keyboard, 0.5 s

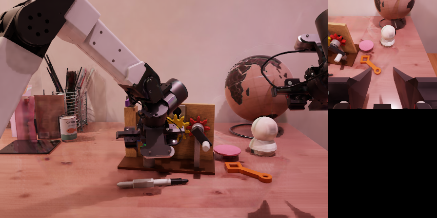R 277 136 579, 0 57 82, 100 0 0, 37. L -41 287 750, -11 77 63, 99 0 17, 58. Camera 350, 0 23 97, 100 0 0

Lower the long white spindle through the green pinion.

L> d4 r25 s22 k2 q1 l2
